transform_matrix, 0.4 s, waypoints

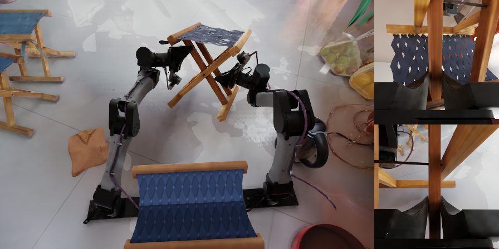R 518 -159 181, 57 82 3, 80 -55 -24, 21. L 531 -32 334, -16 -98 12, 83 -20 -53, 23. Camera -141 16 850, 52 -2 -85, -6 -100 -2
right matrix: 0.182 0.800 0.572 0.518 -0.163 -0.549 0.820 -0.159 0.970 -0.242 0.030 0.181; gripper: 0.021
left matrix: -0.542 0.826 -0.158 0.531 -0.018 -0.199 -0.980 -0.032 -0.840 -0.528 0.122 0.334; gripper: 0.023

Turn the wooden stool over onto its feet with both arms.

right matrix: -0.052 0.810 0.583 0.529 -0.088 -0.586 0.806 -0.184 0.995 -0.010 0.102 0.135; gripper: 0.000
left matrix: -0.302 0.928 -0.217 0.511 -0.091 -0.254 -0.963 -0.046 -0.949 -0.271 0.161 0.286; gripper: 0.000
